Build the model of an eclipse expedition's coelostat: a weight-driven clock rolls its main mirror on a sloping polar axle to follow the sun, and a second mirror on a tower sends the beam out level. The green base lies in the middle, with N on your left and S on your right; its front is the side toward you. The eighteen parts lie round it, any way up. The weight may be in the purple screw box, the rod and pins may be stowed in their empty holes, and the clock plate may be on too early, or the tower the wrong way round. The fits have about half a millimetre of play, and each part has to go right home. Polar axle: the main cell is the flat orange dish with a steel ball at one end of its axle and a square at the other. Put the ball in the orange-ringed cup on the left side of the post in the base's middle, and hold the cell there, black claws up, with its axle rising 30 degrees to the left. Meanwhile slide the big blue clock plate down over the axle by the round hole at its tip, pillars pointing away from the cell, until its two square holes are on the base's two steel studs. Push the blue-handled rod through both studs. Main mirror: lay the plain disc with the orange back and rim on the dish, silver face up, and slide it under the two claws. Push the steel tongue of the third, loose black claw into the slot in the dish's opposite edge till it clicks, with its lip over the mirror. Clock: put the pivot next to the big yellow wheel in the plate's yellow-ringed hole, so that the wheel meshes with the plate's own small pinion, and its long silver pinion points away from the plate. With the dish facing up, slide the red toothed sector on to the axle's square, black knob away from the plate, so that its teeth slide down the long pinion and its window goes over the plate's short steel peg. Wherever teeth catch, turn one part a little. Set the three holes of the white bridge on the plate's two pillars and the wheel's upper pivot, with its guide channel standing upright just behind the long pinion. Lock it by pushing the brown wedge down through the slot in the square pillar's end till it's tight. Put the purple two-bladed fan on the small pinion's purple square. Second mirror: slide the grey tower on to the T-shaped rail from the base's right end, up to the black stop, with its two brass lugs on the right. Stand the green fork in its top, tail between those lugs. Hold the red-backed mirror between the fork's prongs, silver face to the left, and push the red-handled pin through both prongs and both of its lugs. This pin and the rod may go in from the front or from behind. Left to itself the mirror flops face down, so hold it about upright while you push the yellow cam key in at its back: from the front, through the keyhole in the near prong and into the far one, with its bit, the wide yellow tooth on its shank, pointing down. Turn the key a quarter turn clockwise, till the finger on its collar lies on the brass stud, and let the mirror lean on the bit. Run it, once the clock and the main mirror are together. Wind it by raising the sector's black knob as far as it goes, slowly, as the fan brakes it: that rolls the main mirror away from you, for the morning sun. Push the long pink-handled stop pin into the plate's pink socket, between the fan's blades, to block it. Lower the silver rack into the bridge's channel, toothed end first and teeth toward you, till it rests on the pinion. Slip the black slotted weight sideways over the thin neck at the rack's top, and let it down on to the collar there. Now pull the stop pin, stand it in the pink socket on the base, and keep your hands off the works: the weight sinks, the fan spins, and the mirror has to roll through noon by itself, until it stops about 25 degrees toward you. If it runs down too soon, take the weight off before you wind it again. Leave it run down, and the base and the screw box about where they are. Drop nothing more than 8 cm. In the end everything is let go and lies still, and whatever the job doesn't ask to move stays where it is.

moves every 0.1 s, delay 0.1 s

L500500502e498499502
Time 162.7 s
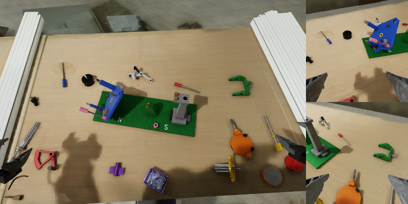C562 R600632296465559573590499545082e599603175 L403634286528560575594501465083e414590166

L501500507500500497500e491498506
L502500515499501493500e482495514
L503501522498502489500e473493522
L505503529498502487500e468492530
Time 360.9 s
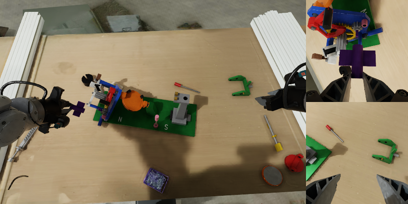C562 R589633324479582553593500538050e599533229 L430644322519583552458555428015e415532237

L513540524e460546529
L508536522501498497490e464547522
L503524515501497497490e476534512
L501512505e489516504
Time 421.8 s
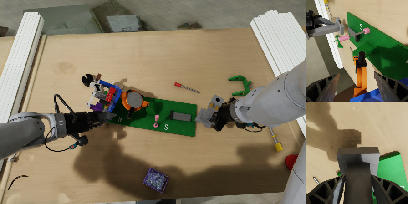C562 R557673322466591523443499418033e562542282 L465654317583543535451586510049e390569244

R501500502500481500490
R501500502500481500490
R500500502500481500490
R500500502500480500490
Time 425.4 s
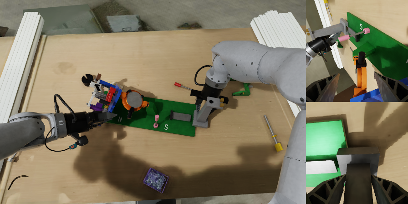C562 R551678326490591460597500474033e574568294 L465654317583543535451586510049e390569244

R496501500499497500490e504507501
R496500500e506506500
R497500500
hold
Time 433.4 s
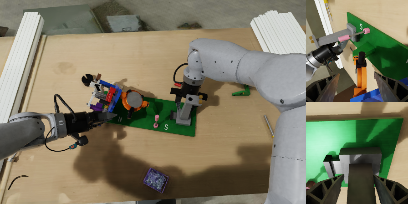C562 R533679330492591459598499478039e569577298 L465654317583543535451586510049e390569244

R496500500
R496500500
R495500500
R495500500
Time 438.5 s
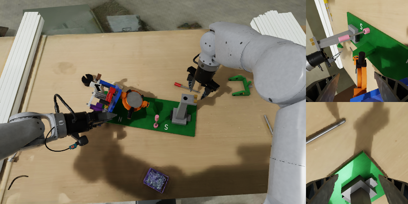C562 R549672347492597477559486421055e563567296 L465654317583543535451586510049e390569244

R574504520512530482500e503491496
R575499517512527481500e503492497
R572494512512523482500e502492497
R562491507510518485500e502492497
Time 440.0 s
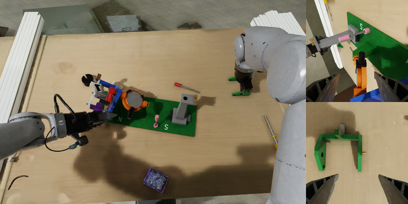C562 R594670357525597501502501400055e565562294 L465654317583543535451586510049e390569244

R503512499500500500487
R504514498499501500492
R504514498499501500489
R504515499500500500489
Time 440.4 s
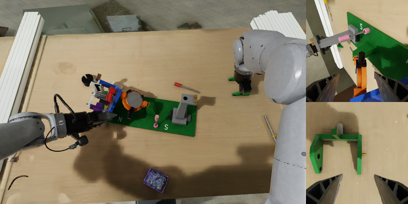C562 R595674356525597500501500400041e565564295 L465654317583543535451586510049e390569244

R504514499500500500494
R504514498
R504515499
R503512499
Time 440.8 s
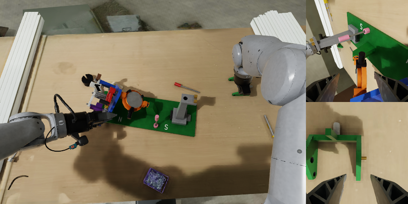C562 R597680356526597500501500400033e566568296 L465654317583543535451586510049e390569244

R502512499
R502513500
R503515500
R503514500
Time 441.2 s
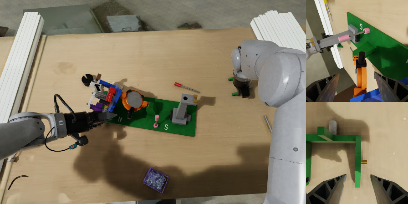C562 R598684356526597500501500400033e567572297 L465654317583543535451586510049e390569244

R502509500
R500504499500500500467
R500501500500500500468
R500500500500500500481
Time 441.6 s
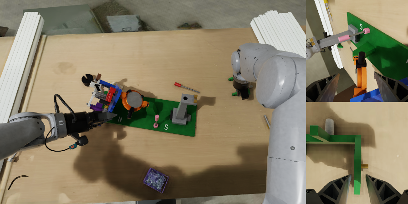C562 R599687356526597500501500400014e567574297 L465654317583543535451586510049e390569244

R499500500500500500493
R499500500500500500493
R499500500500500500493
R499489500
R499478500
R500470503
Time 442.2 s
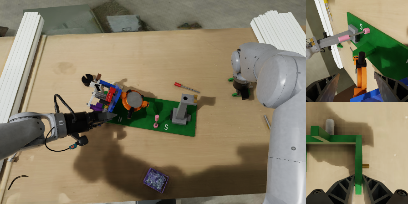C562 R598685355526597499501499400008e567573297 L465654317583543535451586510049e390569244

R501469503
R501480502
R501491502
hold
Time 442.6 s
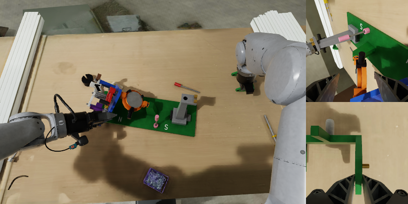C562 R599676356526597500501500400008e567566295 L465654317583543535451586510049e390569244

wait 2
R500497498500501502493e503496498
R497492492500504506493e508489494
R493485484501508513493e516478488
R485477477501511519493e524469480
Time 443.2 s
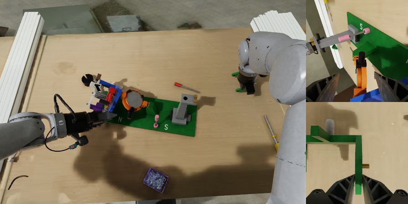C562 R597675353520598499498499400008e569563293 L465654317583543535451586510049e390569244

R476469472502512525493e531464471
R460462472504513531493e535461463
R447453472505512536493e538463455
R434443473507510539493e540468449
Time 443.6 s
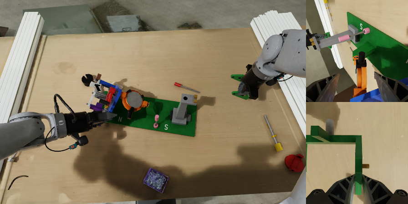C562 R584662342482598501482498402008e580550282 L465654317583543535451586510049e390569244

R426433475508507541493e541475444
R421424475509504542493e539484443
R422418475510501542493e536492445
R428416471511498539493e532499449
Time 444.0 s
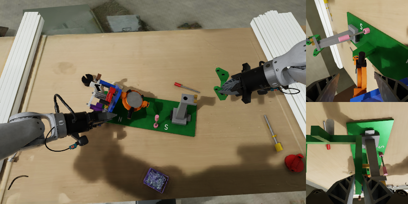C562 R553636332432572514476495403008e595541262 L465654317583543535451586510049e390569244

R440420470510497534493e527504455
R452430471508496528493e522507464
R466446476507496520493e516508474
R480466485504497512493e510506485
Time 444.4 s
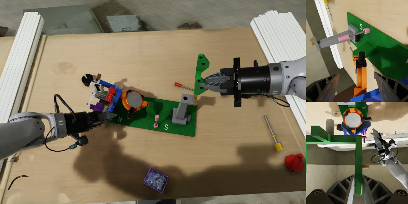C562 R531607320407534517482498402008e604542246 L465654317583543535451586510049e390569244

R492485494502499506493e505503494
R498496499
hold
hold
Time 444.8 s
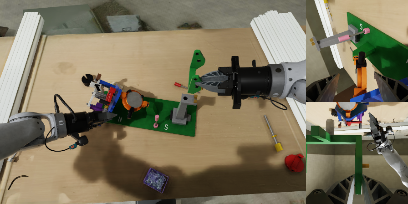C562 R527601318405526516484499401008e607544243 L465654317583543535451586510049e390569244

hold
R499512501e504507506
R499540502500499499493e513524518
R499562499e519539525
R500552498498501502493e517536519
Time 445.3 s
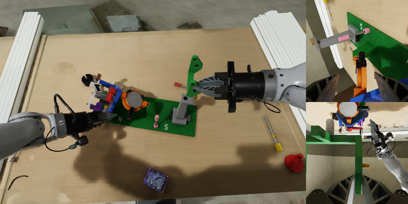C562 R527611318405528515484501401008e609548246 L465654317583543535451586510049e390569244

R500526498498501503493e509519508
R500506499
hold
hold
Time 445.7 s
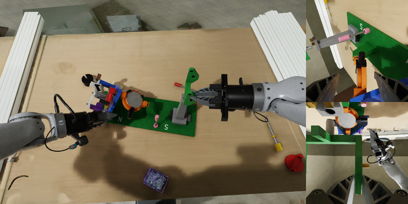C562 R527621318405526516484499401008e613556250 L465654317583543535451586510049e390569244

hold
R500503500e500500501
R500507500500500499493e501503502
R500508500e501503502
R500504501e501502501
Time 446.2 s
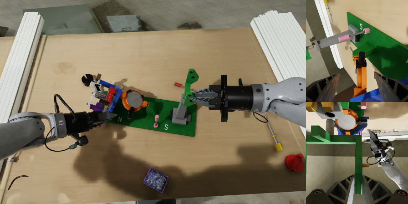C562 R527622318405526515484499401008e613556251 L465654317583543535451586510049e390569244

hold
hold
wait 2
R500502500
R500503500
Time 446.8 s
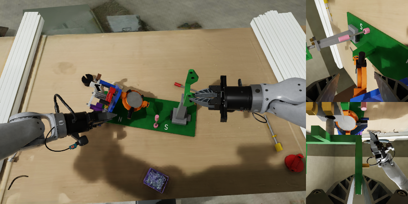C562 R527623318405527516484499401008e613557251 L465654317583543535451586510049e390569244

R500503500
R500503500
R500503500
R500503500
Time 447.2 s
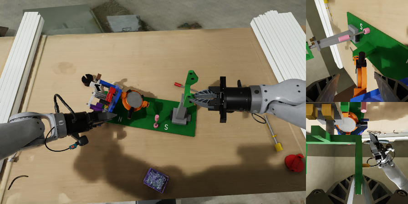C562 R527624318405527516484499401008e613557252 L465654317583543535451586510049e390569244

R500503500
R500503500
R500504500
R499504500
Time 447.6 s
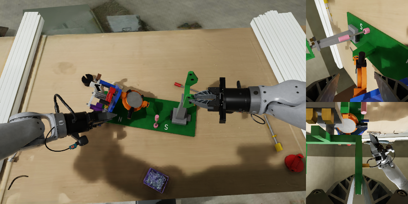C562 R527626318405527516484499401008e613558252 L465654317583543535451586510049e390569244

R500504500
R500503500
R500503500
R500503500
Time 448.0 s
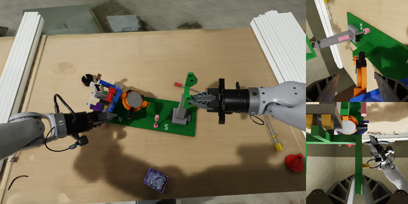C562 R527627318405527516484499401008e613559253 L465654317583543535451586510049e390569244

R500503500
R500503500
R500504500
R500504500
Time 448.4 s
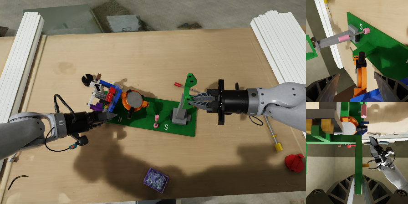C562 R527628318405527516484499401008e613559254 L465654317583543535451586510049e390569244

R500503500
R500503500
R500504500
R500504500
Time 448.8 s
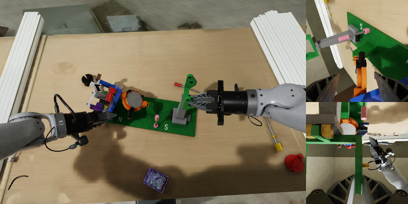C562 R527630318405527516484499401008e613560254 L465654317583543535451586510049e390569244

R500503500
R500502500
R500502500
R500502499
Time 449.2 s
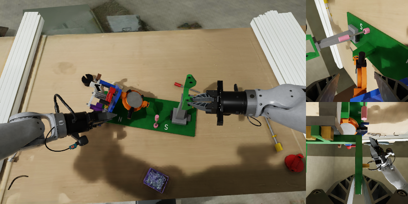C562 R527630318405526516484500401008e613560255 L465654317583543535451586510049e390569244

R501502499
R501502499
R501502499
R501502499
R501502499
R500501500
R500500500
R500500500500500500525
R500500499500500500525
R500500499500500500519
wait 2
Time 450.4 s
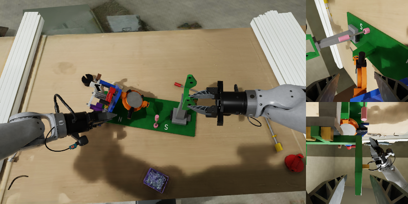C562 R527630318405526516484499401032e613560255 L465654317583543535451586510049e390569244

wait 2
R505498499
R511497498
R509497500
R510497501
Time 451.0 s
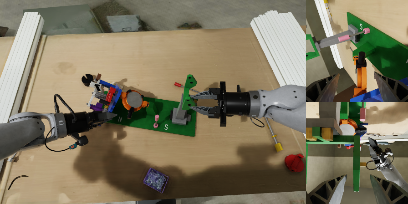C562 R529630317405526515484499401032e614560253 L465654317583543535451586510049e390569244

R511497499
R510497500
R513490500500500500514
R518484499500500500514
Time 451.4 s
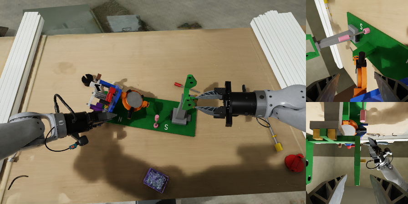C562 R533628316405526515484499401035e615560250 L465654317583543535451586510049e390569244

R521481500501501500513
R522480499501501500506
R514487500
R505494502
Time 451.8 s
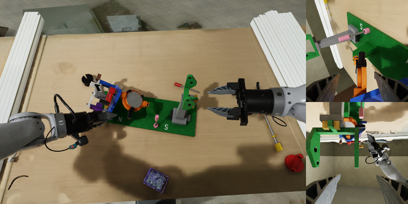C562 R541622315405526515484499401050e615557244 L465654317583543535451586510049e390569244

hold
hold
hold
R506510503497503498500e498498502
R525537506487511491500e494492507
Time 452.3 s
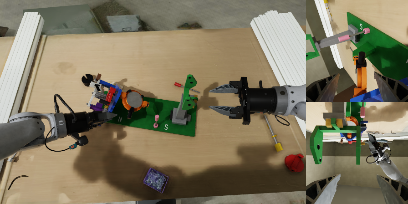C562 R542622316405527516483499401050e615556244 L465654317583543535451586510049e390569244

R554573504474521481500e488484513
R588598492465529471500e481478519
R620605471461534463500e475476524
R580562474476521476500e483485517
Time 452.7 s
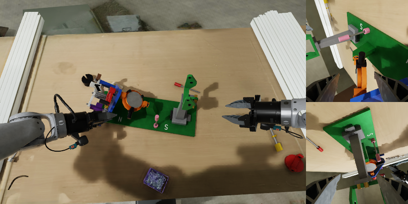C562 R568652315426561528447474419050e610551249 L465654317583543535451586510049e390569244

R591547459477520473500e481486518
R627544437470526462500e475484523
R593526450479517473500e482490517
R582505452483513476500e483492516
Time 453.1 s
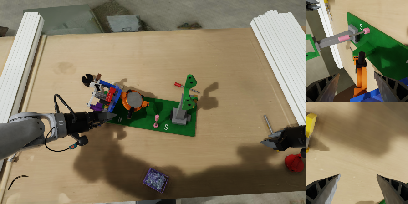C562 R609672297468593517415480451050e602544256 L465654317583543535451586510049e390569244

R588496446482515473500e482493517
R573490454485512477500e484494514
R529493482494504490500e492497507
R507498496
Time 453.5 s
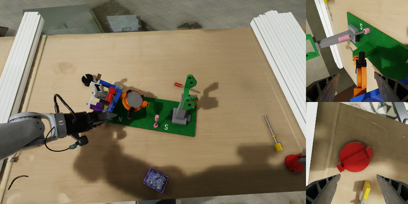C562 R636671280498600501405499469050e597542261 L465654317583543535451586510049e390569244

hold
hold
hold
R500507499500500500514
R500513499500500500514
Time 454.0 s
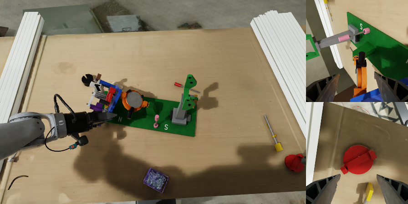C562 R638671279500600500405500469053e596542262 L465654317583543535451586510049e390569244

R499511500500500500508
R499511500500501500515
R499513501500501500514
R499511500500500500508
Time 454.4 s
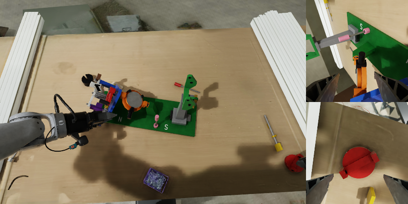C562 R638675279500600500405501469073e598544262 L465654317583543535451586510049e390569244

R499511500500500500506
R499513500500500500506
R499510500
R499511500
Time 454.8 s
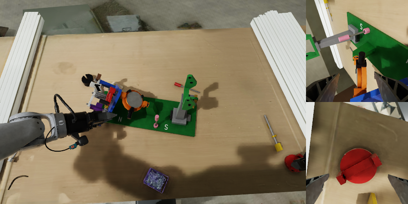C562 R637679279501600500405501470082e600547263 L465654317583543535451586510049e390569244

R500513501
R499515500
R499514500
R499514500
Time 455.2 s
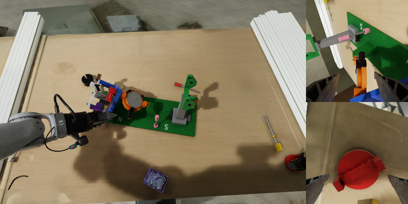C562 R638684279501600500405501470082e602551264 L465654317583543535451586510049e390569244

R500514500
R500509499500501500460
R500504499500501500460
R499501500500500500460
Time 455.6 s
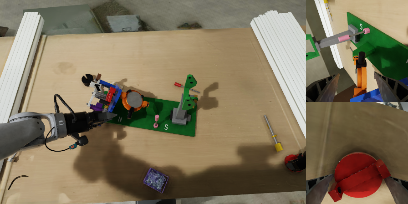C562 R638688279501600500405501470067e604554265 L465654317583543535451586510049e390569244

R499501500500500500460
R499501500500500500460
R499501500500500500460
R499490500
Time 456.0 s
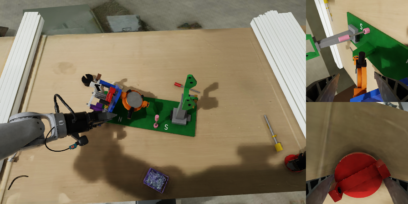C562 R638688279501600500405501470066e604553264 L465654317583543535451586510049e390569244

R499479500
R500471502
R501470503
R501461503
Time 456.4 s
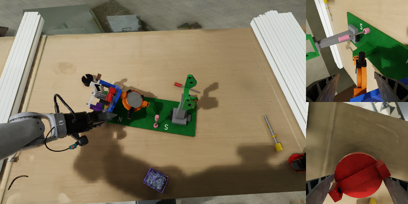C562 R637680278501600500405501470066e600548263 L465654317583543535451586510049e390569244

R501452503
R502467504
R502487504
hold
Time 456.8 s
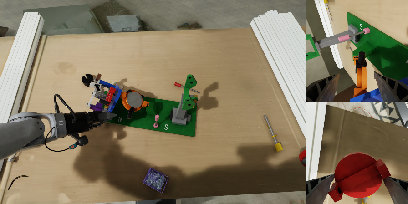C562 R637667279501600500405501470066e594539261 L465654317583543535451586510049e390569244

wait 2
R489502508502499504490e502500498
R457503528509496515490e507500491
R414497555518491528490e513500482
R377476574525486539490e518501474
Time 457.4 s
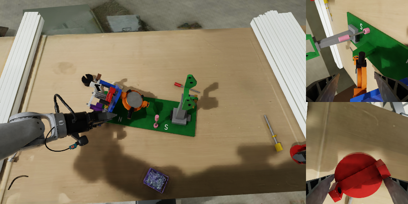C562 R626667286487599508407490466066e595539258 L465654317583543535451586510049e390569244

R354443579531480547490e522504469
R410456547521486529490e514504480
R411434534523483529490e515506478
R384393527532472538490e519509472
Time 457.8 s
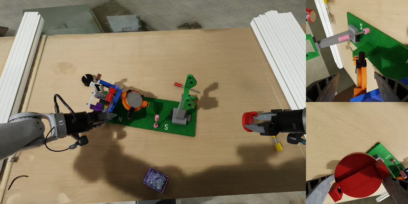C562 R580650310437572529430463438066e602540249 L465654317583543535451586510049e390569244

R418418517524480527490e514507479
R435414497524479524490e513509481
R429392477531471528490e516513478
R434385463535469527490e516515476
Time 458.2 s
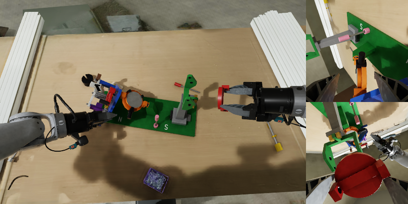C562 R545613313406528520472472408066e607543241 L465654317583543535451586510049e390569244

R458414460528475520490e513513482
R479450471517485512490e508509490
R492480488507494505490e504504496
R498494498
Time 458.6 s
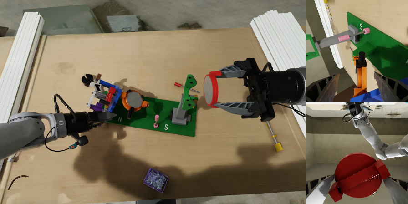C562 R530583301400502495505501400066e611547235 L465654317583543535451586510049e390569244

R499498500
hold
hold
R498502505502501498490e497497503
R493510518505503491490e488486512
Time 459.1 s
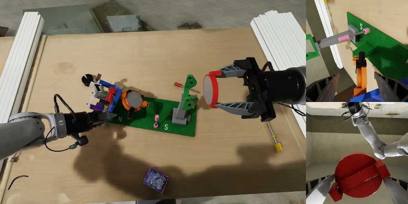C562 R530583300400502495505502400066e610547235 L465654317583543535451586510049e390569244

R483521533510503483490e475475526
R469530541513500478490e461469542
R451536541515495478490e450471556
R432541533515489482490e442481564
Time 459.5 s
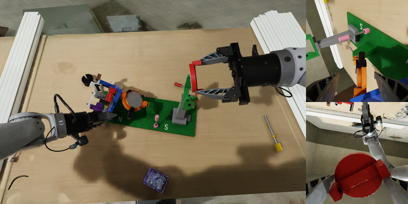C562 R521590314403525500505518402066e600539246 L465654317583543535451586510049e390569244

R417542517513484488490e439493567
R412540500510482494490e442505561
R423532489506483499490e451511548
R449521487502489501490e468511531
